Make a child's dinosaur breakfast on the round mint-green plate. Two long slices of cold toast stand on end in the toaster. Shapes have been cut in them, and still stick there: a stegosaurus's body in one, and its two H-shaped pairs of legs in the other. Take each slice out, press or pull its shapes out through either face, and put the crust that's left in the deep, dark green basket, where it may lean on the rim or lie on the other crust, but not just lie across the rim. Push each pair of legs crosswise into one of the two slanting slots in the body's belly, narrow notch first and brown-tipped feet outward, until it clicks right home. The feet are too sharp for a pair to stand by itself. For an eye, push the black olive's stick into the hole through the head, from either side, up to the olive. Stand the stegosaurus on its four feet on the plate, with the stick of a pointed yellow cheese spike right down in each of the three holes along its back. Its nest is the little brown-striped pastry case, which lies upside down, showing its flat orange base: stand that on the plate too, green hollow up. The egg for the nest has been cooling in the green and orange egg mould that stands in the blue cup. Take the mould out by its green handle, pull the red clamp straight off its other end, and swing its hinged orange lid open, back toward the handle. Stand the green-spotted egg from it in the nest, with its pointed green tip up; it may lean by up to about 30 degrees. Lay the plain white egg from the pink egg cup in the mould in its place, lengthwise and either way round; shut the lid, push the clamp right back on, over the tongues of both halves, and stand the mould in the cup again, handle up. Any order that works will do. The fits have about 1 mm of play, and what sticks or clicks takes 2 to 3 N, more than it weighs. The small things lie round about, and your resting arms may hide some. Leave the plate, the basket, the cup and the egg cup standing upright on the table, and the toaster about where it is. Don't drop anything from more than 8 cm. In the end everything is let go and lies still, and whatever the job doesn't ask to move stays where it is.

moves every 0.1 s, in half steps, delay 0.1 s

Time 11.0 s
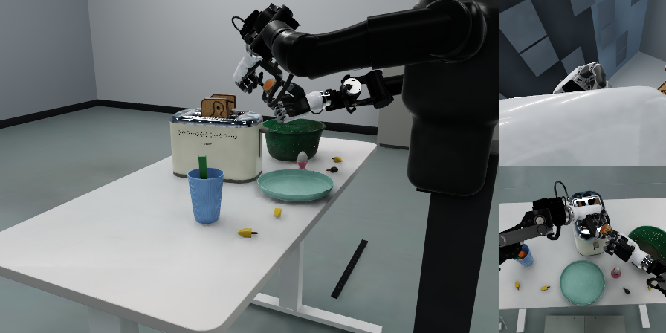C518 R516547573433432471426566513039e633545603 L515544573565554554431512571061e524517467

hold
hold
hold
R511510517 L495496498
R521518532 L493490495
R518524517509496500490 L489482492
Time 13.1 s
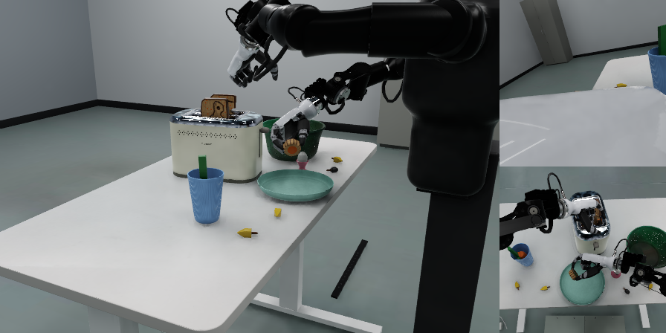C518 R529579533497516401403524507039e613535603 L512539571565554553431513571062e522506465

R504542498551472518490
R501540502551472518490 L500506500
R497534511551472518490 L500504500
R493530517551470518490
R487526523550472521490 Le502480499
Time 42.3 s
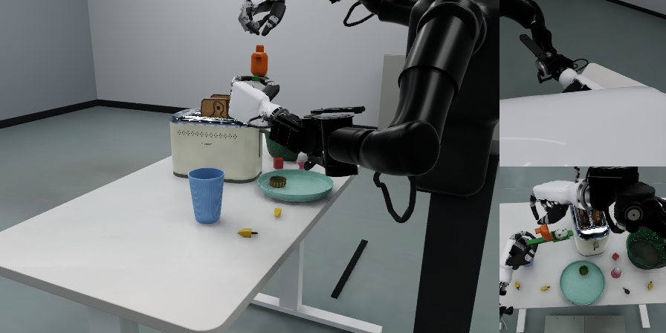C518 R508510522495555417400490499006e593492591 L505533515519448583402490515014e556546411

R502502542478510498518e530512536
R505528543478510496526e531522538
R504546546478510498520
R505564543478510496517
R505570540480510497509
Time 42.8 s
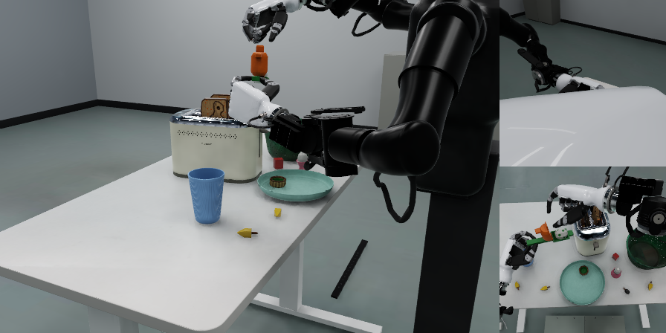C518 R509514532489538408401492509040e600498600 L505533515519448583402490515014e556546411

R504558529486506496506
R502544521492504498500
R501520511
R501508506
hold
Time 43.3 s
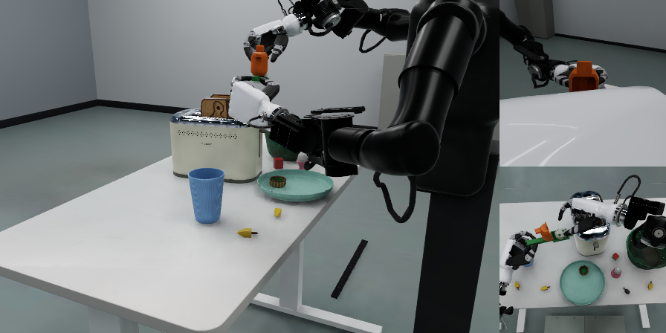C518 R509525537486530406401495514045e604506604 L505533515519448583402490515014e557546411

hold
R499502507509500500500 L499510507502496504490
R498506513521498500500 L498518513505492504490
R492510520535498502500 L493530522506490503490
R490514524547496502500 L494536528506490503490
R490514524552496504500 L493538529506492503490
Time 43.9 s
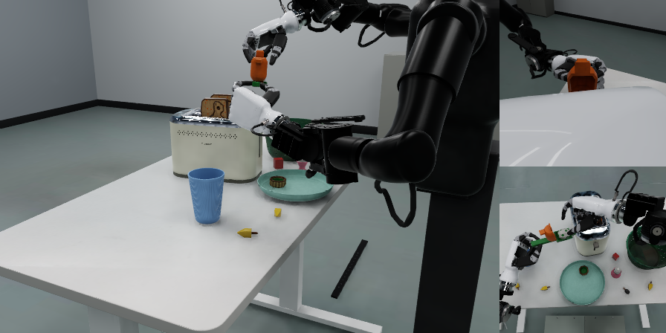C518 R509527540486543411401493512045e603503603 L505536517517447583402486511014e557550415

R491514525554496503500 L493534526505492504490e521542548
R493514524555496500500 L493524526500492504490e522536542
R491514525556496502500 L495520525501492502490
R490512519547494502500 L496506522497492504490
R492512515539496502500 L497494524496494505490
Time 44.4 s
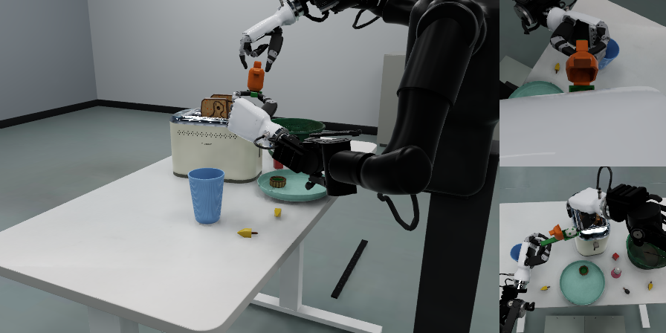C518 R506533548488582445401487503045e599493597 L503544524513447583402481503014e561559426

R495508512528498501500 L499486519495496503490
R498506505519498501500 L501486515496496502490e511510512
R499502503509498500500 L502490508e516512509
L502500504
hold
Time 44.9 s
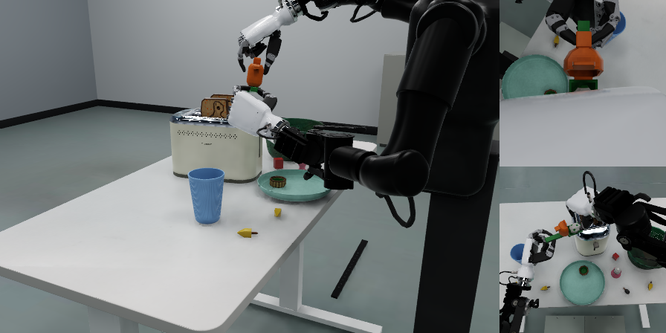C518 R505535550488591460401486499045e596490593 L503541528512449585402478501014e561561429

hold
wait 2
R498514496
R497524495
R498524496500502500500
R498518496
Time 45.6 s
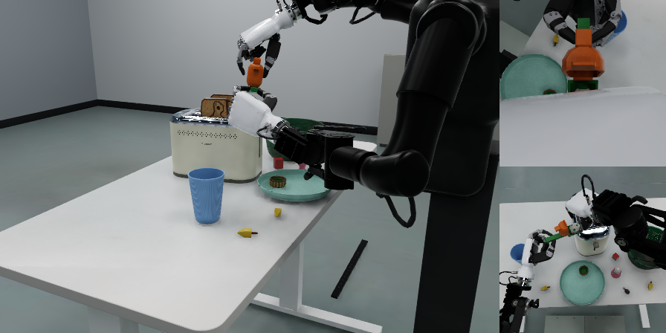C518 R505537550488591461401486499045e596491593 L503541528512449585402479501014e561561429

R498518496
R500518496
R498514496
R498514496e497494495
R498516496e497494495
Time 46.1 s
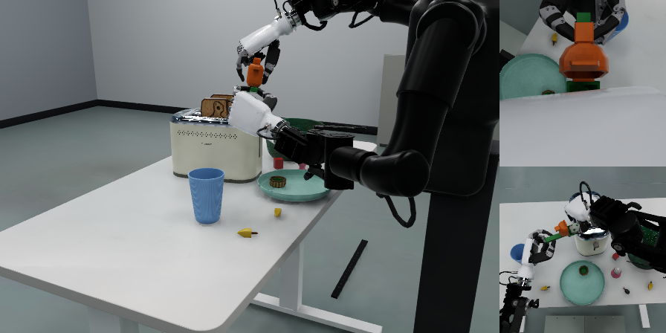C518 R505541549488591461401486499045e595492593 L503541528512449585402479501014e561561429

R498508496
R500502496500500500460
R499500498500500500460
R500500500500500500475
R500500500500500500475
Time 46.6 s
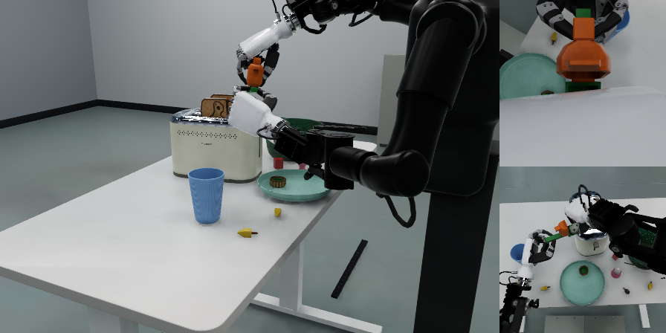C518 R504543548488591461401486499029e594491592 L503541528512449585402479501014e561561429

R500500500500500500475
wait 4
R504478507
R506456515
R513452520500496500490 L497482495496500497490
R518460522502494499490 L494464489495502496490
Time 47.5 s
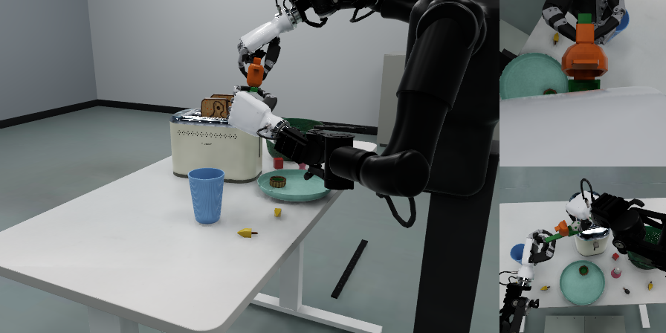C518 R506538550489591461401487498029e597489593 L503541528511450586402480501014e561561429

R541496530506482494490 L494458485498502496490e501494484
R562526535509470491490 L494466489e506498490
R576560537511468487490 L501484497
R579576530513466486490 L502494499
R577596509514464488490
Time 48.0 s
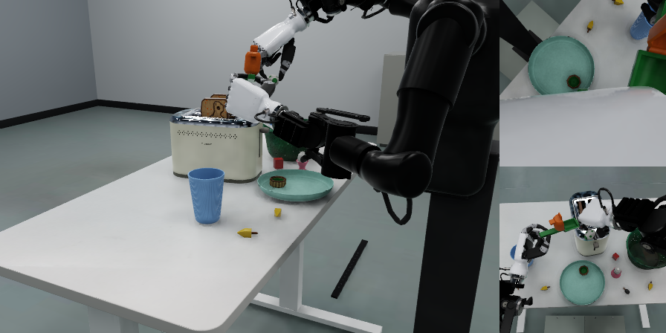C518 R519543557503595468403495474029e605488600 L502533526510450586402482502014e561559426

R569608493515462490490
R560620473514456493490 Le512508505
R551622464512454496490 Le514508506
R544626452507448501490 L503502501
R538626448505444504490
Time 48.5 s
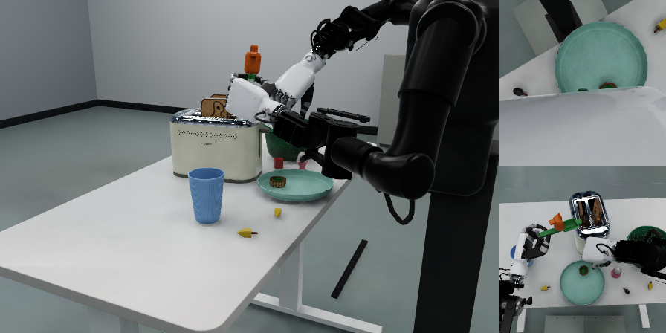C518 R533568554516597484418504443029e607494604 L502533526511450586402482502014e562560426

R528614454503450505490
R520600460501456506490
R512574471499468507490
R508554480500478504490
R504526491499490503490
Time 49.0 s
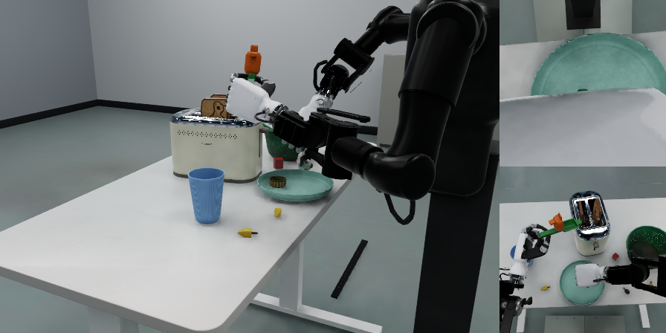C518 R539594543513599494450501414029e600508601 L502533526511451586402482502014e563560426

R503510496 Le509506504
Le509506504
hold
hold
hold
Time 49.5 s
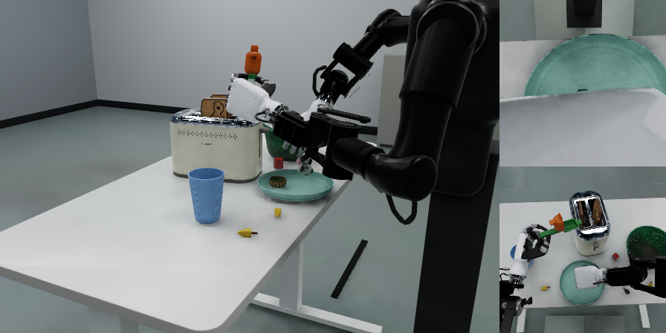C518 R539597543513599494452501412029e599510600 L502533526511451586402482502014e564561427

hold
R500516500
R500528500503500501490
R502524499
R502520499
R500520500
R502518499e487496489
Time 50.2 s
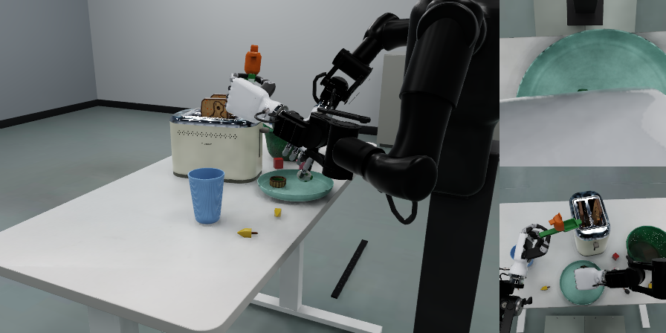C518 R539602543512599495452501412029e598513599 L502533526511451586402482502014e564561427

R500514500e487492489
R498510501
R497512499
R500512500
R502510499
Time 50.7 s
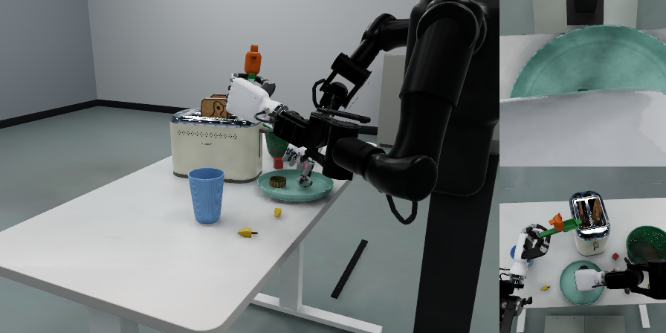C518 R539605543512599495452501412029e596513597 L502533526511451586402482502014e564561427

R502508499
R500504500500502500525e492492493
R500502500502502499525e492490493
R503502501502500499517
R502500499500498500506
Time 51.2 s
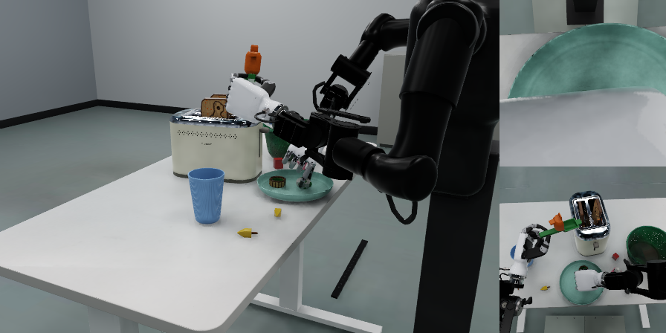C518 R539607543512599495451502413043e595513596 L502533526511451586402482502014e564561427

hold
hold
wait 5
R500482496497502499500
R502466492496504497500
R511470478485508492500
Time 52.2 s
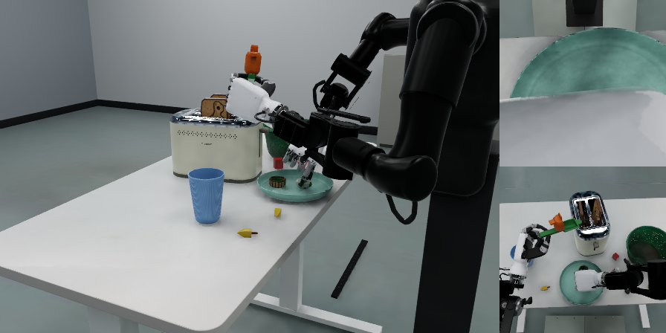C518 R540606542513599494451501413044e595512597 L502533526511451586402482502014e564561427

R519484467475512486500
R528492455465518478500
R533492446459520474500
R531486443456522473500
R528480442455526472500
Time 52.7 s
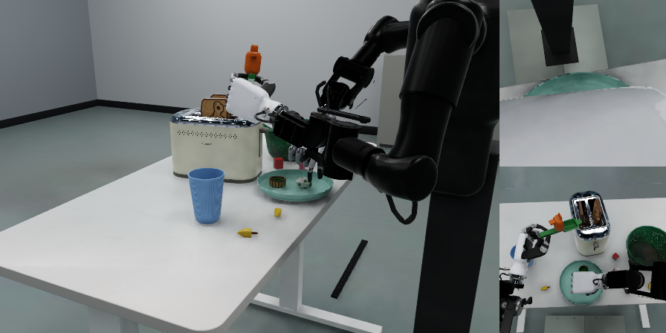C518 R545600531526590464438487423045e598515599 L502533526511451586402482502014e564561427

R525474444457524471500
R525472448459522470500
R519466451459522470500
R518460452455524467500
R512456458456522469500
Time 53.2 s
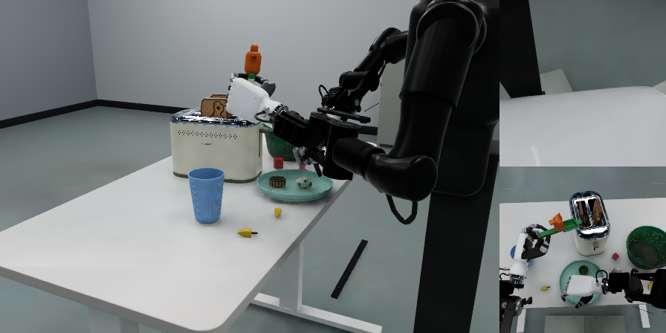C518 R550591517534559427418481446045e603524601 L502533526511451586402482502014e564561427

R508456464459520470500
R504452469459520470500
R503450471456520469500
R495448478455518467500
R492448484457518466500
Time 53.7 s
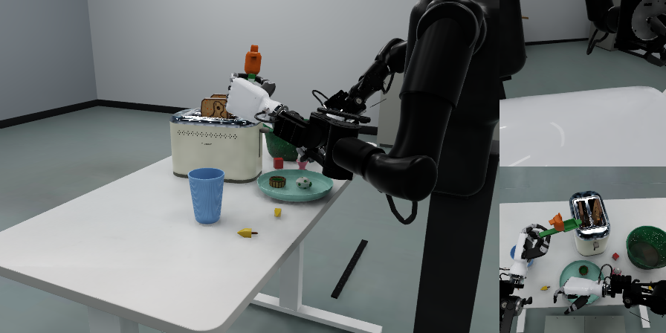C518 R550577508529516406405490469045e607531602 L502533526511451586402482502014e564561427

R487448489458518468500
R486450491458518468500
R481450499457516466500
R480450504454516465500
R476454510455516467500
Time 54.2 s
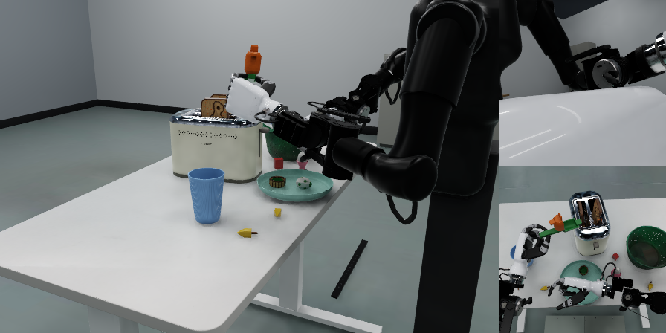C518 R545563507510471405402512486045e612537601 L502533526511451586402482502014e564561427

R477460512457514466500
R475462518457514466500
R475462520457514466500
R473470526456514464500
R471476531456514464500
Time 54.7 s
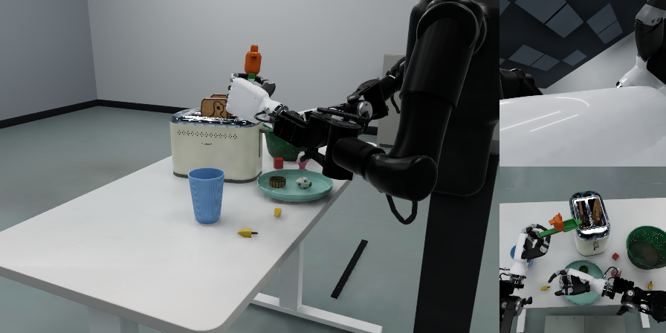C518 R538553512486440421407535490045e616542600 L502533526511451586402482502014e564561427

R472484533457514466500
R475486534460512467500
R477494537458512463500
R477498542455514463500
R480508543456514464500
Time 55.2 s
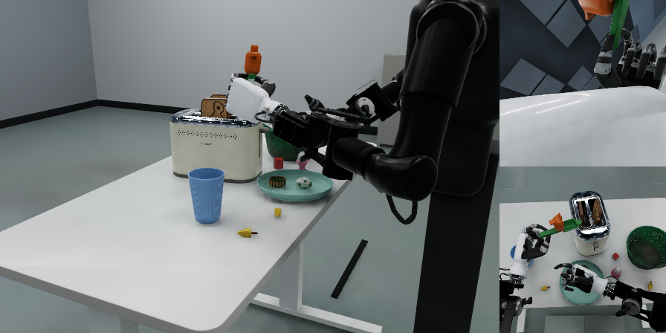C518 R530549522454425452421559483045e620547599 L502533526511451586402482502014e564561427

R481512542459514465500
R483518541461514464500
R484520542459512465500
R488528542458512463500
R494536540458514463500
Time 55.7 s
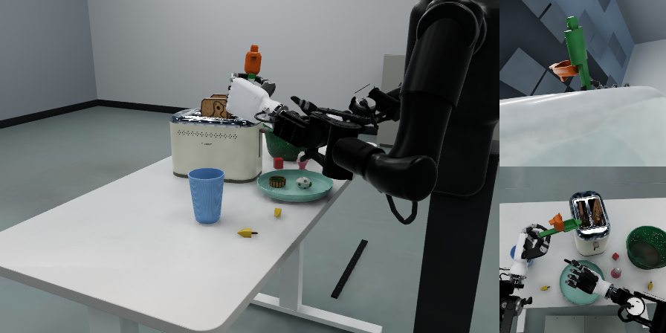C518 R524553534426434489440573466045e626551598 L502533526511451586402482502014e564561427

R498540535458514463500
R500540534461514464500
R503544530458514463500
R504550529455514463500
R509552522458514463500
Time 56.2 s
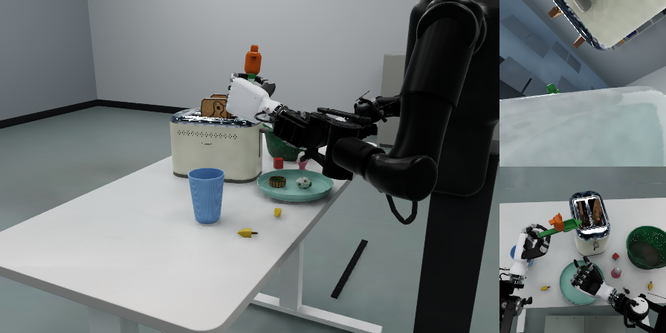C518 R523565545408469523462571441045e633555595 L502533526511451586402482502014e564561427

R512550518459514465500
R515550515456516464500
R516552514456516464500
R522552507456516464500
R524552503456516464500
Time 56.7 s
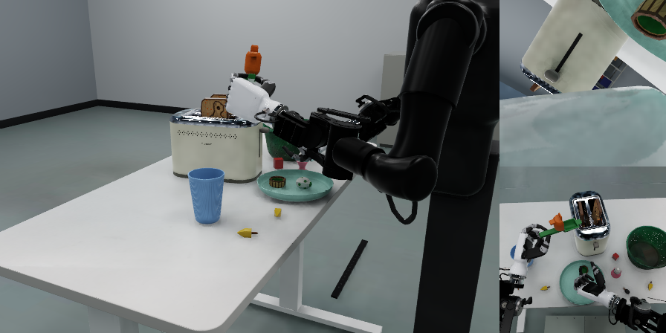C518 R526578549408509538473557422045e638559591 L502533526511451586402482502014e564561427

R525548496455516467500
R525546496456516469500
R527544490455516467500
R527544488455518467500
R526536481455518472500
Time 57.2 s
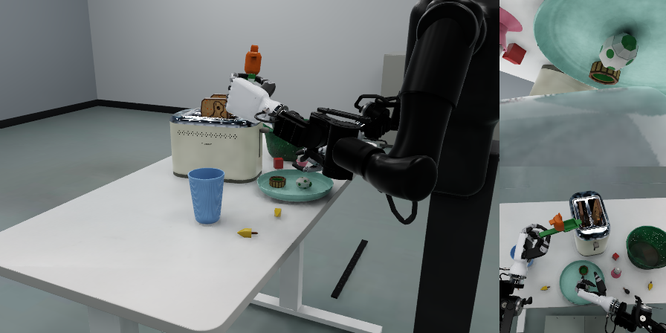C518 R533593548426556537474527407045e643563585 L502533526511451586402482502014e564561427

R528530481456520473500
R525524480462520475500
R525520478465518478500
R517514482474512485500
R512510489481510490500
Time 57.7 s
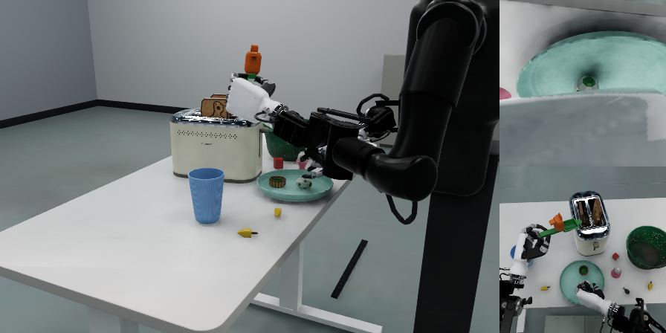C518 R540600543447582522463501407045e646567578 L502533526511451586402482502014e564561427

R505504497490506494500e499498507
Re497496511
hold
hold
hold
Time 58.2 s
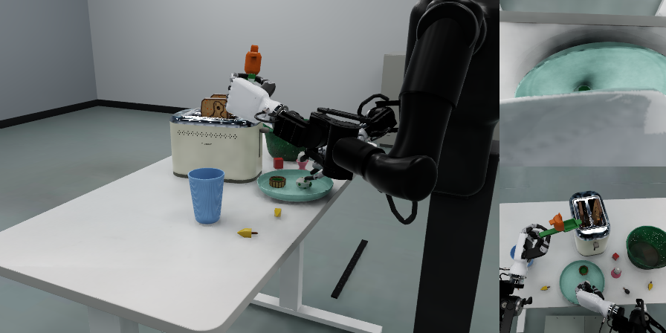C518 R542602542451585519460497409045e646567578 L502533526511451586402482502014e564561427

R493510504500494500500
R489518508500490500500
R489518513502492499500
R491514509
R494512506500498500500
R495514503
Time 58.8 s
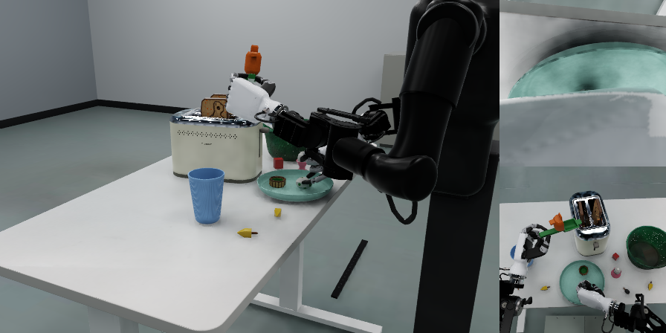C518 R540605543450585516465497406045e644566580 L502533526511451586402482502014e564561427

R495510503500498500500
R496510500500498500483
R496510500501498502483
R497508499500500500462
R499502498500500500469
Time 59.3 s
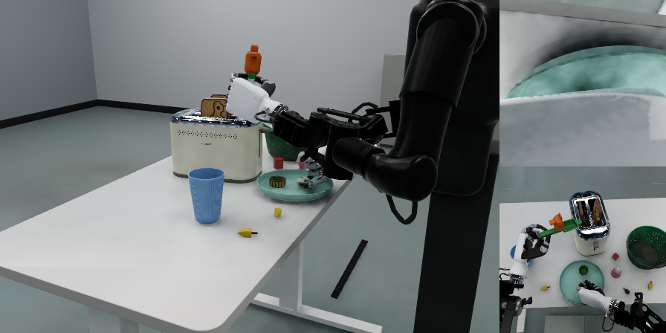C518 R539608544449585516466497406033e643566580 L502533526511451586402482502014e564561427

R499500498500500500475
R499500498500500500475
R499500498500500500475
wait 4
R500478500
R500454500
R498446508506498506490
R497454515511494508490
